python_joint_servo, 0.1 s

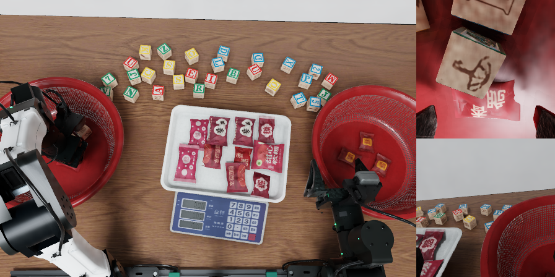R joints 3 0 2 -6 -1 5, 240 -237 186, 100 6 -7, 5 -100 -8, 100. L joints 24 109 71 -51 0 43, 306 395 39, 1 1 -100, -31 -95 -1, 75. Camera 27 70 913, 35 -4 -94, -1 -100 4
right.servo_j([0.050, 0.005, 0.027, -0.100, -0.025, 0.094])
right.gripper.move(0.100)
left.servo_j([0.427, 1.905, 1.231, -0.884, 0.000, 0.755])
left.gripper.move(0.075)

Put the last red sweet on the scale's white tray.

left.servo_j([0.430, 1.930, 1.183, -0.848, -0.001, 0.758])
left.gripper.move(0.077)
